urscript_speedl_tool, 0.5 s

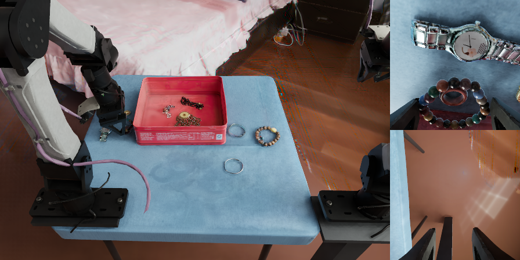R 404 364 548, 1 95 32, 100 0 -3, 32. L -218 524 571, 13 99 5, -22 -2 97, 61. Camera 557, -1 70 72, 100 1 0

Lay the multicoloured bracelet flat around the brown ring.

speedl(in_tool([0.000, 0.000, 0.000, 0.00, 0.00, 0.00]), a=5) # right
rq_move(162) # right
speedl(in_tool([0.002, 0.000, 0.017, 0.00, 0.00, 0.00]), a=5) # left
rq_move(85) # left
